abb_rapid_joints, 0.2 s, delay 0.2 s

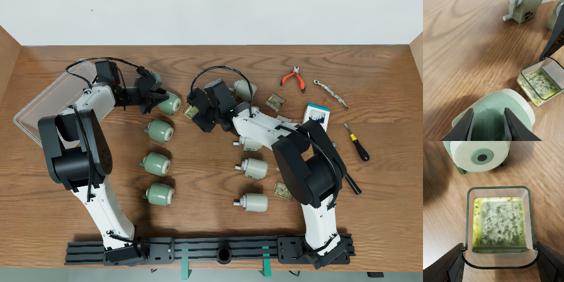R joints 34 128 83 -7 -14 -16, 433 84 46, 37 54 -75, 81 -58 -1, 54. L joints 9 129 88 -28 56 62, 488 199 90, 36 -78 -52, -90 -43 2, 24. Camera 57 31 795, 35 1 -94, 0 -100 -1
T_ROB_R: MoveAbsJ [33.7,127.5,82.5,-6.9,-14.5,-15.9], vmax, fine, tool0;
T_ROB_R: g_MoveTo 54.1;
T_ROB_L: MoveAbsJ [9.3,128.5,87.6,-27.5,56.4,62.3], vmax, fine, tool0;
T_ROB_L: g_MoveTo 24.2;

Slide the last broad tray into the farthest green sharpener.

T_ROB_R: MoveAbsJ [34.7,130.1,84.6,-7.6,-13.1,-14.3], vmax, fine, tool0;
T_ROB_R: g_MoveTo 43.0;
T_ROB_L: MoveAbsJ [9.4,130.5,86.5,-27.5,52.6,62.1], vmax, fine, tool0;
T_ROB_L: g_MoveTo 24.6;
